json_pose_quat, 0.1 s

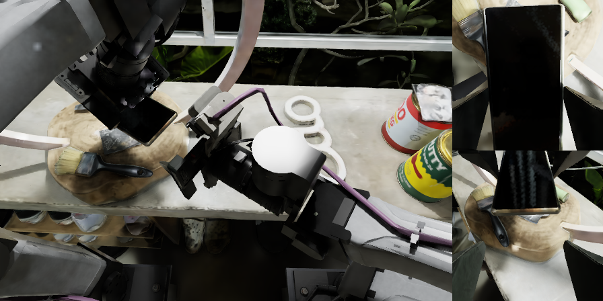R 210 83 212, 56 83 -9, 83 -56 0, 86. L 280 185 227, 32 49 -81, 83 -56 -1, 81. Camera -9 0 586, 49 2 -87, 2 -100 -1
{"right": {"position": [0.210, 0.083, 0.212], "rotation": [0.318, -0.651, -0.344, -0.597], "gripper": 0.086}, "left": {"position": [0.280, 0.185, 0.227], "rotation": [0.150, -0.839, -0.447, -0.271], "gripper": 0.081}}

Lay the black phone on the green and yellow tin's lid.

{"right": {"position": [0.214, 0.089, 0.216], "rotation": [0.319, -0.650, -0.344, -0.598], "gripper": 0.087}, "left": {"gripper": 0.040}}
